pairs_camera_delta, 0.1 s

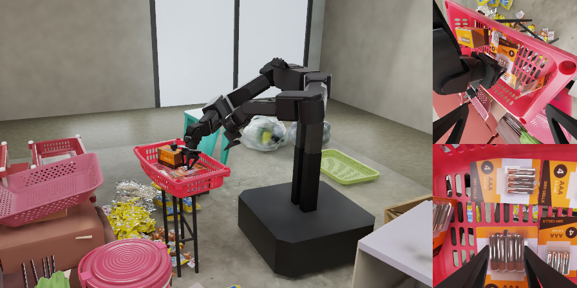R -139 105 1841, -21 96 16, -52 -25 82, 42. L 16 -16 1724, -55 59 60, 56 79 -25, 93. Camera 797, 0 -94 -34

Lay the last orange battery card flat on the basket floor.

R: position x=+6 y=+24 z=+8 rotation rx=+2.0 ry=-0.5 rz=+0.0 grip=-11 | L: position x=+0 y=+0 z=+0 rotation rx=+0.0 ry=+0.1 rz=+0.0 grip=+1
